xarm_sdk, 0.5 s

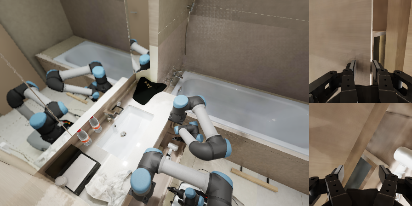R -45 -248 365, 73 1 -68, -60 -45 -65, 60. L -166 169 240, 86 -1 -51, 51 -1 86, 29. Camera -164 482 1742, 29 -59 -75, -89 -45 0
right.set_servo_cartesian([-44.9, -248.1, 365.1, -136.3, -18.8, -70.2])
right.set_gripper_position(598)
left.set_servo_cartesian([-165.8, 168.5, 240.0, 120.7, -0.2, 89.4])
left.set_gripper_position(289)

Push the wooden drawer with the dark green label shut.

right.set_servo_cartesian([-44.8, -248.3, 365.2, -136.3, -18.7, -70.1])
right.set_gripper_position(597)
left.set_servo_cartesian([-127.2, 167.3, 239.4, 120.4, -0.2, 89.3])
left.set_gripper_position(291)
